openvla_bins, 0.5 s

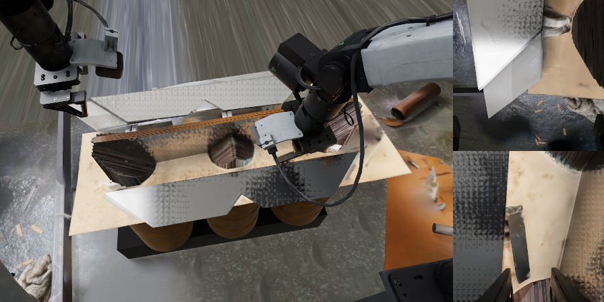R 143 -17 583, -6 39 92, -31 -88 35, 29. L -276 -117 538, -1 40 92, 19 90 -39, 98. Camera 532, -2 -56 -83

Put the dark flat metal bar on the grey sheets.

128 128 128 128 128 128 74 128 128 129 128 128 128 255
